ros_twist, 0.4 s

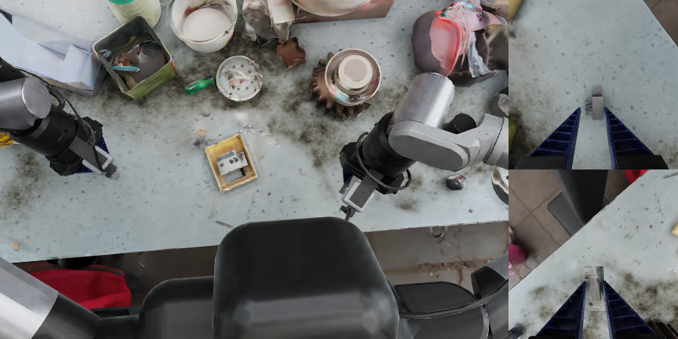R 233 -195 93, -28 21 -94, 61 79 -1, 27. L 324 325 58, -21 -26 -94, -79 62 1, 38. Camera 136 12 1024, 15 -1 -99, -7 -100 0

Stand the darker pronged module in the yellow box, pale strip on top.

right_twist: {linear: {x: 0.020, y: 0.043, z: -0.007}, angular: {x: 0.02, y: 0.00, z: -0.12}}
right_gripper: {position: 0.000}
left_twist: {linear: {x: 0.000, y: 0.000, z: 0.000}, angular: {x: 0.00, y: 0.00, z: 0.00}}
left_gripper: {position: 0.037}
